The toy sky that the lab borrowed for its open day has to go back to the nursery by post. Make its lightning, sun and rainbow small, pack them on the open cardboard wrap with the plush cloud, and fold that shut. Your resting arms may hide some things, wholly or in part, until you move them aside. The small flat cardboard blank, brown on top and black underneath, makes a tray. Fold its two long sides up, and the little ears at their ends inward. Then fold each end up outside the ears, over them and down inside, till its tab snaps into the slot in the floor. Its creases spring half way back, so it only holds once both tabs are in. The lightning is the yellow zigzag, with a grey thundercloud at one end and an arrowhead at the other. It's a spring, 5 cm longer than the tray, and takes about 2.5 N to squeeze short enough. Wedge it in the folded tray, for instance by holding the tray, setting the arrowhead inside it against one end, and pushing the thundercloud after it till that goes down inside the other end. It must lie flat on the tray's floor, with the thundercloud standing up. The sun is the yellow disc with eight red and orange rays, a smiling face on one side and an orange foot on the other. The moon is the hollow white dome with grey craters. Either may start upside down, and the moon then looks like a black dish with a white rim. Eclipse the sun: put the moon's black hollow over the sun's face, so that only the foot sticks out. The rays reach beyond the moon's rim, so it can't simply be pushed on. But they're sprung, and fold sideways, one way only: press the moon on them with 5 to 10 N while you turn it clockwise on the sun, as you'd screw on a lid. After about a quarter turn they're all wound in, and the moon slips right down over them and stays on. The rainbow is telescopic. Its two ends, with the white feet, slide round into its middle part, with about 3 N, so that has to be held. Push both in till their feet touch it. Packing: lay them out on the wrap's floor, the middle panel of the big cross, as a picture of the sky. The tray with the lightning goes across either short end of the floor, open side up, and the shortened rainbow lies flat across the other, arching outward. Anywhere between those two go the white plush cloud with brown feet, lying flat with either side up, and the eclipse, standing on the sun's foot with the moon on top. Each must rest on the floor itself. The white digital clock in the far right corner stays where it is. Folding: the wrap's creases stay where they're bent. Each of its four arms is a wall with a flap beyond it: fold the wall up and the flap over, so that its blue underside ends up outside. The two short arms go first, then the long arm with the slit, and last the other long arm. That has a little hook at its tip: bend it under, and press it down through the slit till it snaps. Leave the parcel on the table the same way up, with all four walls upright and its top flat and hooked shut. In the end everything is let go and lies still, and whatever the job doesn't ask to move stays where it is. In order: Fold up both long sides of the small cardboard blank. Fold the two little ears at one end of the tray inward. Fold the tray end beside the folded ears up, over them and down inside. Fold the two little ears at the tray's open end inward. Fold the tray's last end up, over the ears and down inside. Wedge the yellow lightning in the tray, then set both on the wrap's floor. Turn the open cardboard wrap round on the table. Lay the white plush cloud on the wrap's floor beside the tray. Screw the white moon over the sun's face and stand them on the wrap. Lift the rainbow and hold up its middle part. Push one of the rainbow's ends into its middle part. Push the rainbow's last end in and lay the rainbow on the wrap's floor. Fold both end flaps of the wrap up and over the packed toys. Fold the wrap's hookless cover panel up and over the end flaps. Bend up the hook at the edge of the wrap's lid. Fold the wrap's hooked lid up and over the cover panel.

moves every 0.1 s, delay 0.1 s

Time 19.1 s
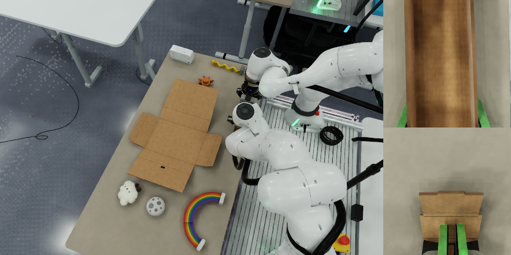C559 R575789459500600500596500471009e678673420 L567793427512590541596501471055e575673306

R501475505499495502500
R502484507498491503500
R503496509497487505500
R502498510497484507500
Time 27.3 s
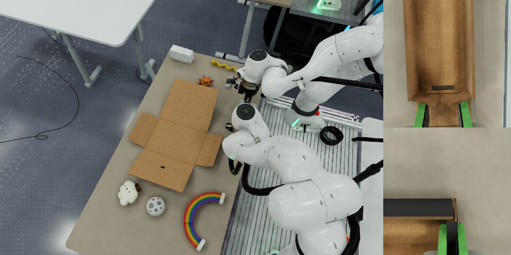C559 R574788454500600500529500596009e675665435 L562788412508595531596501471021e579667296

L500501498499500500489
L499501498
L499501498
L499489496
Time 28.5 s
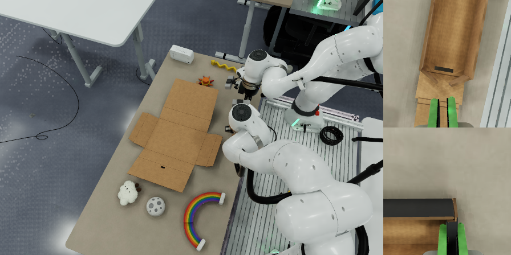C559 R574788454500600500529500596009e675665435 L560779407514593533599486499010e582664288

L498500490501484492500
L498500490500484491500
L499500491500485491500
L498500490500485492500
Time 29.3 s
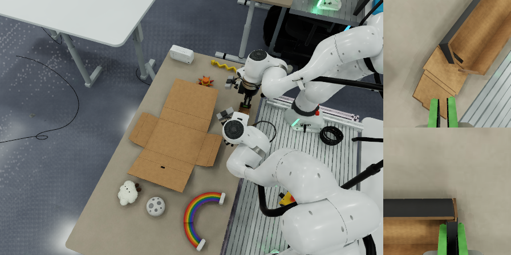C559 R574788454500600500529500596009e675665435 L558779401519589542581462544010e584662282

L499500490501484492500
L499500490501484492500
L499500491500484492500
L498500490500484491500
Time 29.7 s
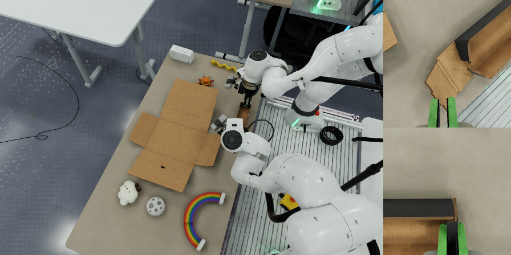C559 R574788454500600500529500596009e675665435 L557779398518586547563453562010e585661279

L498499491501484491500
L499500493501491495500
L501500494500492496500
L500500494500488494500
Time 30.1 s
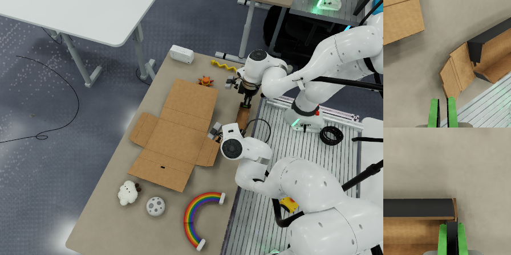C559 R574788454500600500529500596009e675665435 L557779396518584551546447572010e586661277

L499501493500491495500
L500500492500491495500
L499499493500487493500
L499500493500490495500
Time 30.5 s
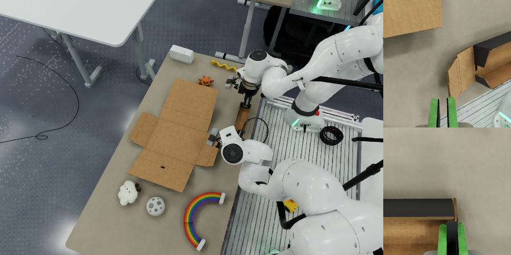C559 R573788454500600500529500596009e675665435 L555779394517583554527444578010e587660275

L501500496500497499500
hold
hold
L500501498
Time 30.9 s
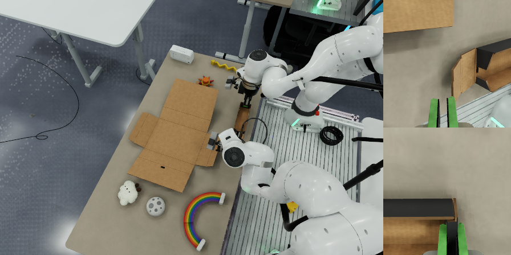C559 R573788454500600500529500596009e675665435 L556779393516582554525443579010e588660275

L500501498
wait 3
L501507501
L502514503
L502518505
L501517506
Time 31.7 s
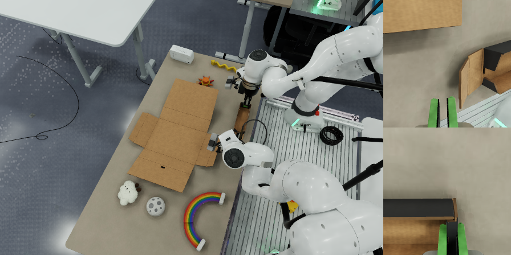C559 R573788454500600500529500596009e675665435 L556784393516583554525444579010e586661278

L501515506
L502516505
L501510505
L500502503
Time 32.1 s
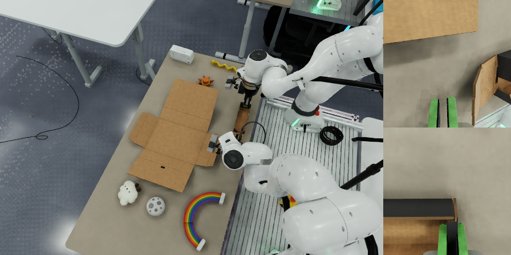C559 R573788454500600500529500596009e675665435 L557790395516583554525444579010e584662283

L502497507
L504498512
L505496516500500499504
L504495515
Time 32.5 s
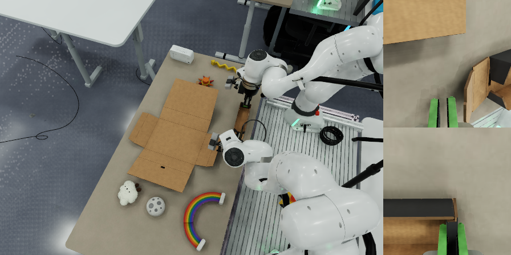C559 R573788454500600500529500596009e675665435 L558788399516582554524443579011e583663285

L504493514500500500506
L505493514
L505495515500500500505
L504496515
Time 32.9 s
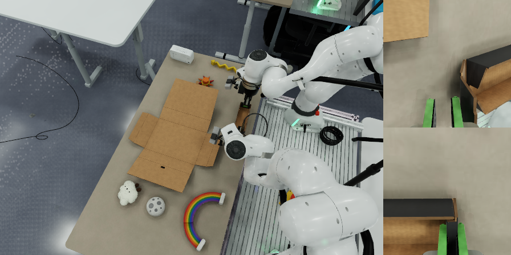C559 R573788454500600500529500596009e675665435 L560785405516582554525443578018e583663287

L505498516
L505499517
Re499502495 L505502517
Re499502494 L505504516
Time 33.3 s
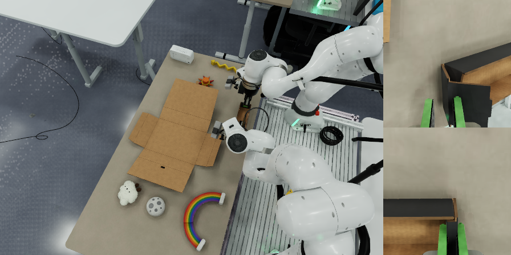C559 R573788454500600500529500596009e675666435 L562784411516582554525443578020e582665291

R501500500500500500514 L505503516
R501499500 L505502516
R501498500500500500516 L503502510
R500496501500500500508 L500502503
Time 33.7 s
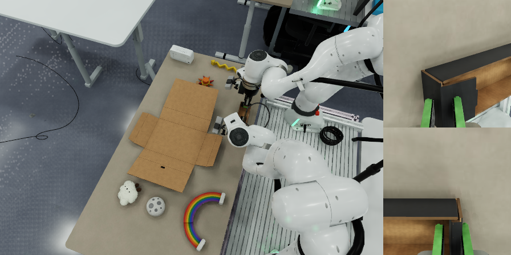C559 R574789454500600500529500596024e676666434 L563785417517582554525443578020e581666294

R500481502
R500468503
R500468516500503500506 L500501499495500501500
R501480529500507500506 L500502499490500503500
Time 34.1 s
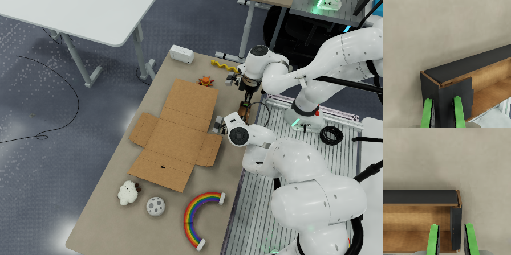C559 R573779456499600500530500595027e679668432 L563785417516583553525445579020e581666295

R501491533500507499500 L500501500489500503500
R500490530500506499507 L500501500490499503500
R499489530500507500507 L500502500489500503500
R500489536500508500505 L500502501488500503500
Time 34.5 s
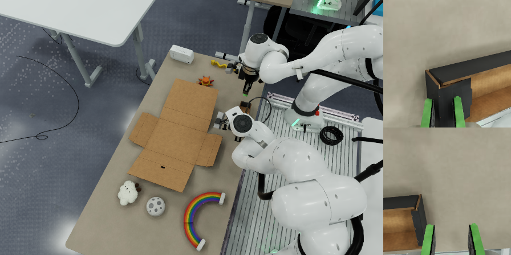C559 R573776470499600500542500591038e677668431 L563786416511591539527459587020e581667295

R500494522500504500500 L499501501493500502500
R499493521500504499507 L499502501494500502500
R500491527500507500507 L501503499492499502500
R500489539500509500505 L500502501489500503500
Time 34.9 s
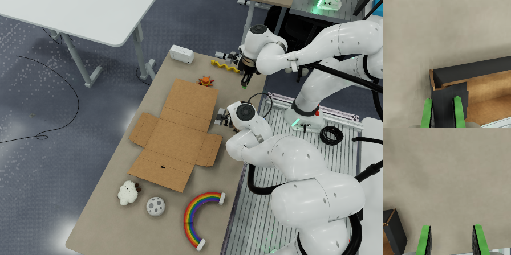C559 R573773481499600500550500587045e673666431 L563786416509595529528470591020e581667297

R500493523500504499500 L499502501493500502500
R500494520500504499506 L499503501493500502500
R500491526500507500506 L500504499491500503500
R500489539500509500505 L500503500488500504500
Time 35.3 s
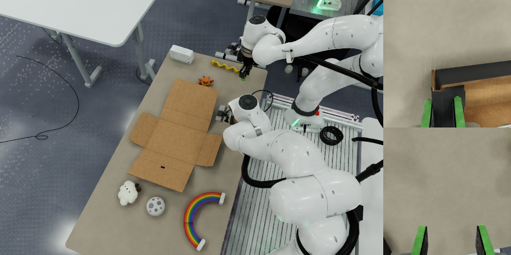C559 R573771492499600500558500581051e668665433 L563787416505598517529482594020e581669300

R499493523500504500500 L499502502493500502500
R499493520500504499507 L499503501493500502500
R501491526501508500507 L499503499491499503500
R501489536500509500507 L500502501489499504500
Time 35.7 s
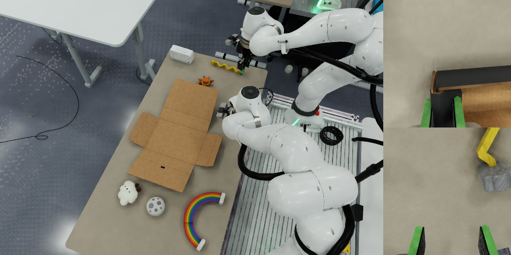C559 R573768503499600501566500575059e663663437 L563788416501600505529495595020e581671304

R501493525499511499500 L500501501494500502480
R500494513498515498500 L497501496498500500480
R501495506498517498500 L498500495500500500484
R500495506498518499500 L500500498500500500491
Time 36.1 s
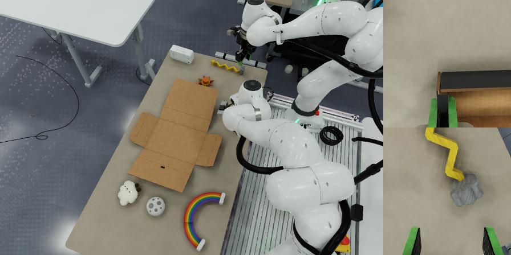C559 R573767511501600498581501559059e659662440 L562788415499600499529501596010e581673307

R500497503498518499500 L502500501500500500491
R500497501498518499500 L500500501500500500491
R500497501498518498500 L500500501500500500517
R500497502498518499500 L500500501500500500517
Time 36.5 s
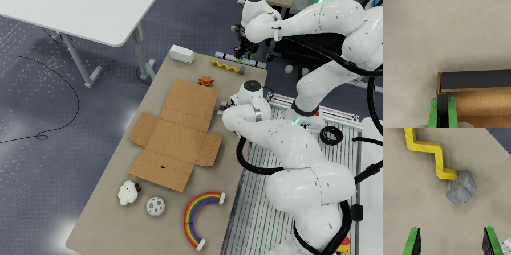C559 R573767512501600495594501535059e657661441 L563788415499600499529501596010e581672307

R500497501497518499500 L500500501500500500516
R500497501497518499500 L500501501500500500507
R500496500498515499500 L500493501
R499497501499511500500 L500486501
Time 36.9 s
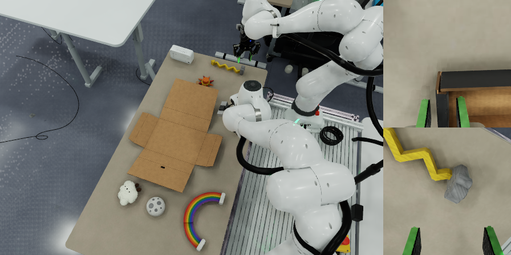C559 R573766512501600490600500509059e655661442 L563788416499600500529501596027e581672306

R501497500499508500500 L500482499
R501497500499507500500 L501486498
R501497500499504500500 L500494499
R501497500499509501500 L500496500502506501500
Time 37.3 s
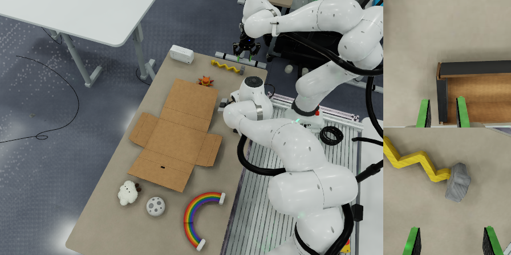C559 R573766512500599489600500499059e655661442 L563782416499600500529501596027e582671304

R501497500498516501500 L500495500503512502500
R501497501498518501500e504501498 L501496500505515502507
R500497501498518500500e504500498 L500499499505517502507
R500497501498518501500 L499501500506517502509
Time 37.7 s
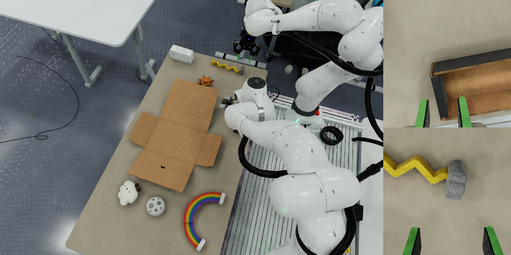C559 R573766512496599486596500473059e655661441 L563780416497600506550496587034e582669302

R500497501498518501500 L500500499505517503500
R501497501498518501500 L501498500505517503508
R501497500498518501500 L501499500505517503500
R500497500498518502500 L500500500506517502508
